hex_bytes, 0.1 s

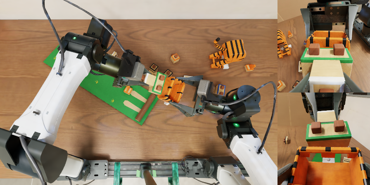R 119 514 182, -95 3 32, 31 -13 94, 78. L 25 483 209, 90 40 -18, -28 19 -94, 31. Camera 784, 0 95 33, 100 0 0

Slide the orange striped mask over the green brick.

81680181A7FF8097F1982800800800800800800FFF
